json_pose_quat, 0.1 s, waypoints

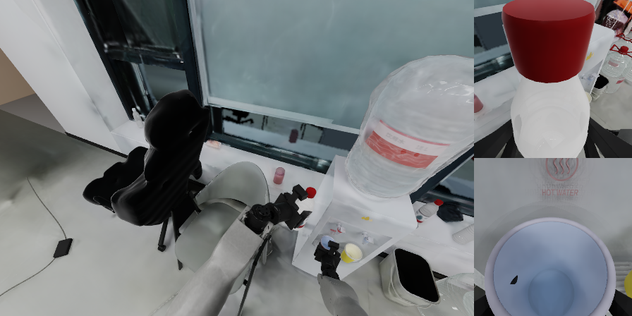R 533 -415 471, 82 -38 -42, -41 -91 1, 61. L 508 -176 906, 40 -84 -37, -90 -43 1, 58. Base. Camera 160 61 1477, 73 0 -69, -1 -100 0
{"right": {"position": [0.533, -0.415, 0.471], "rotation": [0.116, 0.824, -0.177, 0.525], "gripper": 0.061}, "left": {"position": [0.508, -0.176, 0.906], "rotation": [0.302, 0.701, -0.438, 0.475], "gripper": 0.058}, "base": [0.000, 0.000, 0.000]}

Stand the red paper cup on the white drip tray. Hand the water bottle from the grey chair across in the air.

{"right": {"position": [0.533, -0.414, 0.471], "rotation": [0.116, 0.827, -0.175, 0.522], "gripper": 0.060}, "left": {"position": [0.510, -0.179, 0.915], "rotation": [0.304, 0.698, -0.436, 0.481], "gripper": 0.047}}
